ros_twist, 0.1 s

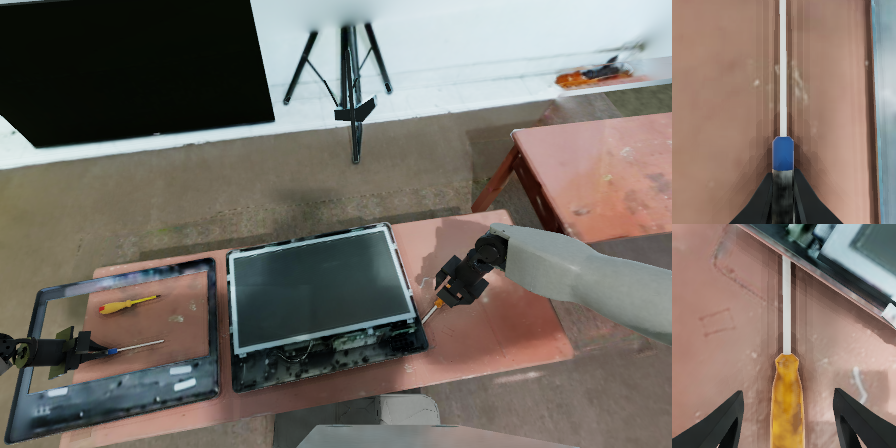R 405 -221 66, -24 25 -94, 72 70 0, 55. L 272 647 19, 10 -50 -86, -98 -21 0, 13. Base. Camera 162 62 898, 47 0 -88, 0 -100 0

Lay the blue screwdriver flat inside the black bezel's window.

right_twist: {linear: {x: 0.000, y: 0.000, z: 0.000}, angular: {x: 0.00, y: 0.00, z: 0.00}}
right_gripper: {position: 0.055}
left_twist: {linear: {x: -0.005, y: -0.001, z: -0.001}, angular: {x: 0.00, y: 0.00, z: 0.00}}
left_gripper: {position: 0.000}
cmd_vel: {linear: {x: 0.000, y: 0.000}, angular: {z: 0.00}}
